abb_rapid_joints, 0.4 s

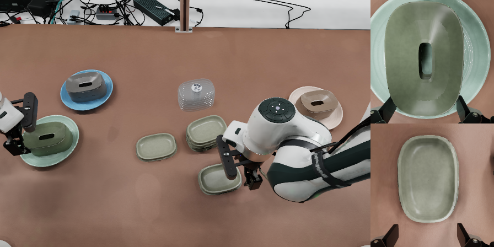R joints 18 15 29 -147 -17 159 -41, 283 -188 27, -1 1 -100, 97 23 -1, 88. L joints 5 2 -7 -161 3 162 72, 372 518 44, 0 -1 -100, -97 -23 1, 88. Camera 0 0 802, 51 0 -86, 1 -100 1
T_ROB_R: MoveAbsJ [17.6,15.2,28.6,-147.2,-17.4,159.3,-41.3], vmax, fine, tool0;
T_ROB_R: g_MoveTo 88.0;
T_ROB_L: MoveAbsJ [5.5,1.8,-7.5,-160.9,2.6,161.8,72.1], vmax, fine, tool0;
T_ROB_L: g_MoveTo 88.4;

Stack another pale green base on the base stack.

T_ROB_R: MoveAbsJ [23.6,19.6,23.9,-144.0,-22.5,160.2,-35.3], vmax, fine, tool0;
T_ROB_R: g_MoveTo 88.3;
T_ROB_L: MoveAbsJ [6.7,-3.2,-6.9,-162.1,0.7,157.9,75.4], vmax, fine, tool0;
